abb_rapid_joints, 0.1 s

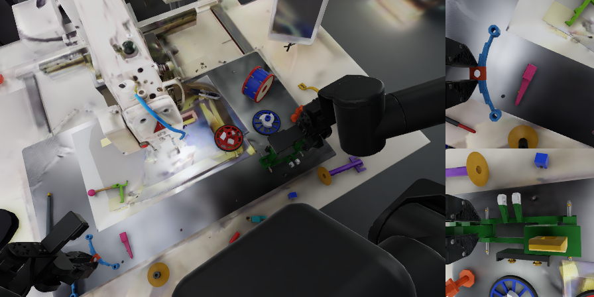R joints 39 -105 -21 -150 -16 70 53, 296 -348 83, 4 -18 -98, 100 -2 4, 16. L joints 48 96 36 -139 42 67 -41, 279 330 58, -4 -13 -99, -92 -39 9, 19. Camera 137 14 757, 35 -19 -92, -47 -88 0
T_ROB_R: MoveAbsJ [38.7,-104.5,-21.4,-150.0,-16.2,70.1,52.7], vmax, fine, tool0;
T_ROB_R: g_MoveTo 16.1;
T_ROB_L: MoveAbsJ [48.1,95.8,35.9,-138.5,42.4,66.9,-40.7], vmax, fine, tool0;
T_ROB_L: g_MoveTo 18.7;

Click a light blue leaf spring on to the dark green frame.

T_ROB_R: MoveAbsJ [35.1,-99.5,-19.1,-156.2,-12.3,64.4,49.0], vmax, fine, tool0;
T_ROB_R: g_MoveTo 0.0;
T_ROB_L: MoveAbsJ [47.5,105.2,40.2,-135.3,47.7,58.3,-48.6], vmax, fine, tool0;
T_ROB_L: g_MoveTo 0.0;
